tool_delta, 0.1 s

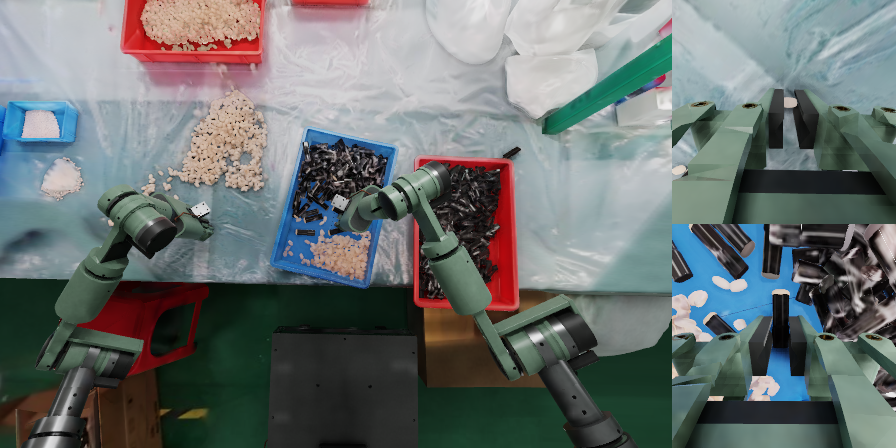R 25 815 129, -19 98 11, 47 0 88, 14. L -333 822 97, 0 100 0, 61 0 -79, 9. Camera 834, 0 99 12, 100 0 0

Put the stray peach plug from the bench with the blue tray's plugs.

R497500485501501500486 L501499481500500500494
